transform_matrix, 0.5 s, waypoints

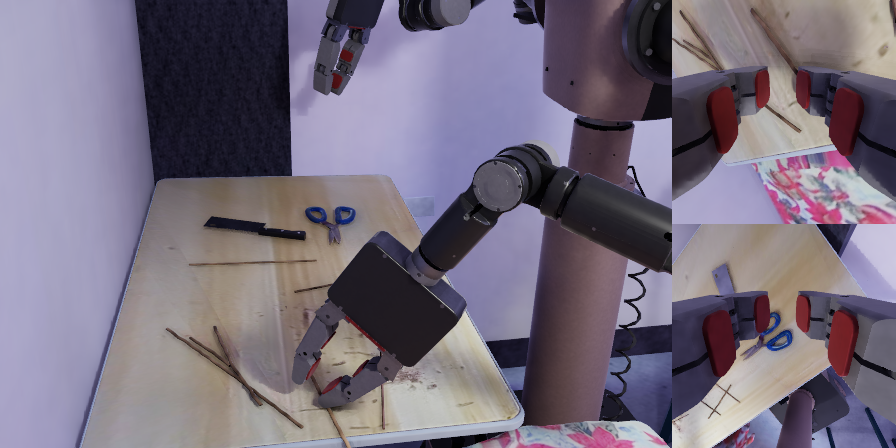R 430 -420 260, 32 -2 -95, -67 -72 -21, 34. L 541 316 22, 46 -32 -83, -67 48 -56, 35. Camera 632 1169 659, -13 -90 -41, -99 14 0
right matrix: 0.672 -0.666 0.323 0.430 -0.698 -0.715 -0.023 -0.420 0.246 -0.210 -0.946 0.260; gripper: 0.034
left matrix: -0.582 -0.672 0.457 0.541 -0.813 0.484 -0.324 0.316 -0.003 -0.560 -0.828 0.022; gripper: 0.035

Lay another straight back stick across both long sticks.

right matrix: 0.671 -0.668 0.321 0.430 -0.699 -0.715 -0.024 -0.420 0.246 -0.209 -0.947 0.260; gripper: 0.036
left matrix: -0.582 -0.673 0.457 0.526 -0.813 0.484 -0.323 0.345 -0.004 -0.559 -0.829 0.021
